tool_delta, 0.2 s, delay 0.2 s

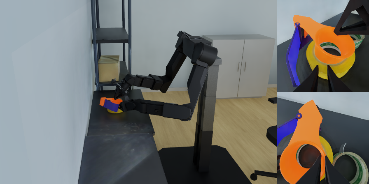R -162 718 1841, -61 76 -20, -35 -4 93, 7. L -127 748 1755, -69 37 62, 68 2 74, 16. Camera 796, 0 34 94, 100 0 0

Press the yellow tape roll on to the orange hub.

R496498523502482500493 L481504502499495498501
